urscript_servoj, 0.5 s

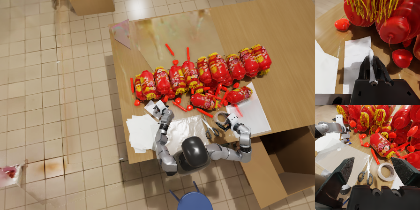R joints 37 -63 -97 -34 64 83 57, 165 -277 234, 73 32 -60, 37 -93 -4, 82. L joints -64 8 -35 42 -72 19 65, 432 74 30, 69 31 -66, 41 -91 -1, 7. Camera 46 196 1346, 28 -9 -95, -30 -95 0
servoj([0.6395, -1.0981, -1.6862, -0.5977, 1.1165, 1.4448, 0.9966]) # right
rq_move(0) # right
servoj([-1.1128, 0.1345, -0.6195, 0.7333, -1.2520, 0.3396, 1.1409]) # left
rq_move(233) # left

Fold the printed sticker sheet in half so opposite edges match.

servoj([-1.1185, 0.1185, -0.6321, 0.7678, -1.2338, 0.3184, 1.1164]) # left
rq_move(255) # left
